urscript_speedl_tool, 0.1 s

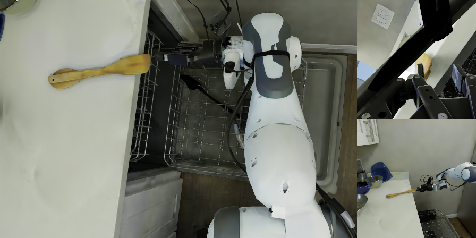R -270 855 253, -100 -1 5, 1 88 47, 44. Camera 856, -25 96 9, 97 25 0

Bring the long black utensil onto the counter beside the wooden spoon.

speedl(in_tool([-0.005, -0.003, -0.001, -0.04, 0.00, -0.71]), a=5)
rq_move(127)
